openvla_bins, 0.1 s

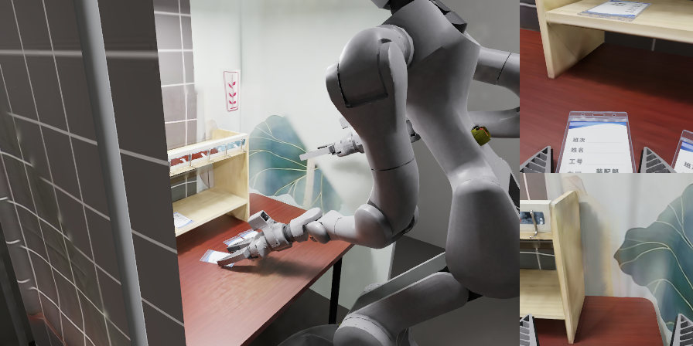R 188 -72 1236, -74 19 65, 60 -27 75, 119. L -112 277 1144, -82 38 42, 30 -33 89, 74. Camera 668, 0 -94 -34

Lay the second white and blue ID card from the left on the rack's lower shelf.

128 128 128 128 128 128 252 128 127 128 128 128 128 156
